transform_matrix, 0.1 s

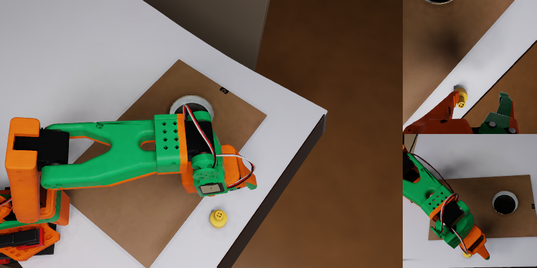R 257 9 58, 16 0 -99, 99 3 16, 46. Camera 215 -150 545, 3 45 -89, 100 -7 0
matrix: -0.032 0.987 0.157 0.257 0.999 0.032 0.004 0.009 -0.001 0.157 -0.988 0.058; gripper: 0.046

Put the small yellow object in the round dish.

matrix: -0.032 0.987 0.157 0.255 0.999 0.032 0.004 0.005 -0.001 0.157 -0.988 0.059
